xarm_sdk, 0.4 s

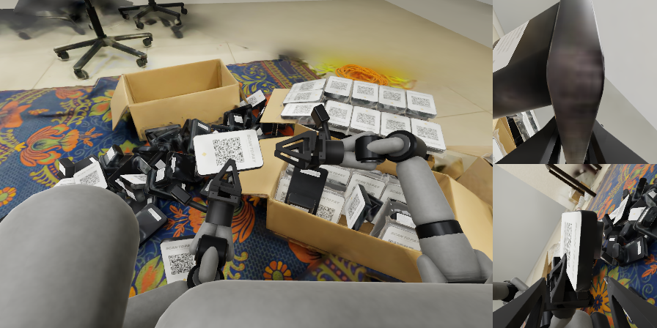R 475 -19 357, 8 100 -4, 53 -7 -85, 54. L 444 94 336, 90 -17 40, -42 -13 90, 19. Base. Camera 64 61 737, 69 0 -72, 1 -100 2
right.set_servo_cartesian([475.2, -18.5, 357.4, -92.5, -32.0, -3.2])
right.set_gripper_position(513)
left.set_servo_cartesian([444.3, 94.0, 335.6, 66.0, -11.0, 84.3])
left.set_gripper_position(180)
base.move(0.0, 0.0, 0.0)

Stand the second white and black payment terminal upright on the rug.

right.set_servo_cartesian([473.9, 13.0, 332.5, -85.8, -27.2, -3.6])
right.set_gripper_position(524)
left.set_servo_cartesian([444.2, 94.0, 335.5, 66.0, -11.0, 84.3])
left.set_gripper_position(0)
